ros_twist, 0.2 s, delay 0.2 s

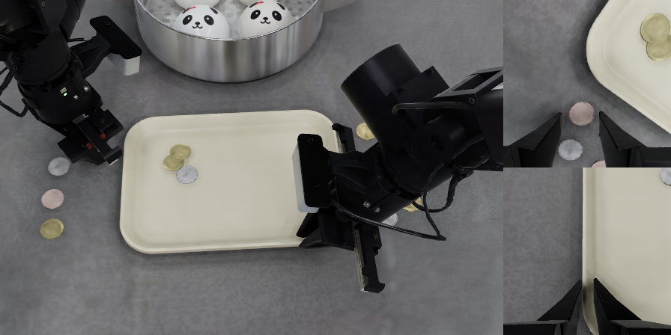R 267 -51 20, 1 52 -85, 100 -3 0, 10. L 399 178 16, 1 -11 -99, -82 -57 5, 33. Camera -33 31 620, 54 -4 -84, -8 -100 0

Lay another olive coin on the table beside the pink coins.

right_twist: {linear: {x: 0.000, y: 0.000, z: 0.000}, angular: {x: 0.00, y: 0.00, z: 0.00}}
right_gripper: {position: 0.003}
left_twist: {linear: {x: -0.021, y: -0.115, z: 0.097}, angular: {x: 0.00, y: -0.03, z: 0.83}}
left_gripper: {position: 0.032}
